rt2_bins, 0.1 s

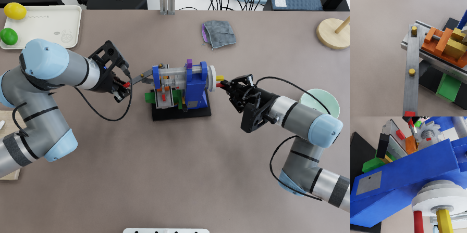R 550 -184 139, 65 64 -41, 50 5 87, 13. L 546 134 121, 25 -35 -90, -82 -57 0, 32. Camera 211 -16 774, 34 -2 -94, 0 -100 1

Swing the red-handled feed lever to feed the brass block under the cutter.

0 128 128 128 128 128 128 255 128 128 128 128 128 128 162
